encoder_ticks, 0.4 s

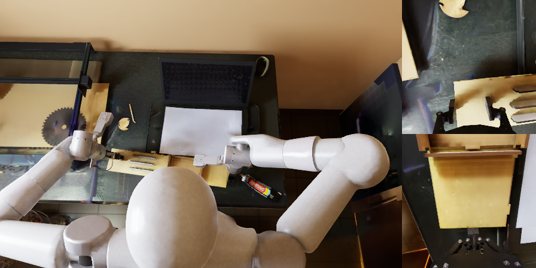R joints 106 39 -137 -120 74 50 8, 286 -148 52, 0 2 -100, 100 -9 0, 0. L joints -40 76 60 -111 -124 54 44, 341 309 62, 16 -12 -98, -9 -99 11, 48. Camera -2 -41 1221, 36 1 -93, 3 -100 0
3258,2493,493,686,2888,2621,2138,0,1595,2908,2730,780,641,2658,2546,48

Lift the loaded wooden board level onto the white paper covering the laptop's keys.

3266,2538,489,756,2738,2581,2296,0,1553,2808,2737,813,562,2646,2660,46
